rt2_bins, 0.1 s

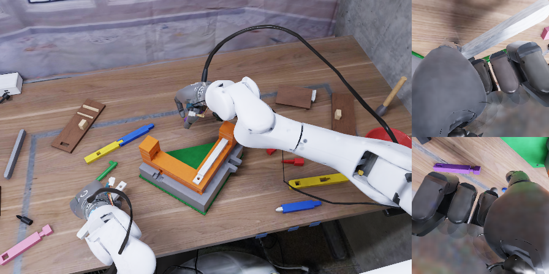R 611 25 141, 0 13 -99, -100 1 1, 25, tips -31 -140 247, -30 -176 249, -8 -135 151, 11 -139 143, 32 -146 135. L 453 261 55, 19 -16 -97, 64 77 0, 15, tips -19 155 237, -19 177 238, 0 141 147, 18 145 139, 35 150 128. Camera 48 86 883, 55 -12 -83, -21 -98 0

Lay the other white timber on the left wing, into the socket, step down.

0 128 128 128 128 128 128 189 128 128 128 128 128 128 128 128 128 128 128 128 128 128 128 127 120 132 127 131 115 255 128 128 128 128 128 128 128 128 128 128 128 128 128 128 128
